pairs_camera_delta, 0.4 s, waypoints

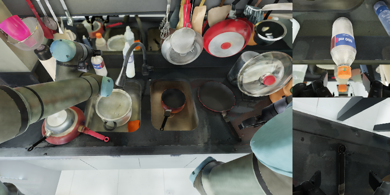R 469 135 713, -26 50 82, -94 6 -34, 88. L -292 -239 824, -1 -25 97, -100 1 -1, 68. Camera 922, 0 -55 -83

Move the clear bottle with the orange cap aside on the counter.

R: position x=+0 y=+0 z=+0 | L: position x=+2 y=-13 z=+43 rotation rx=+0.1 ry=+0.0 rz=+0.0 grip=-11
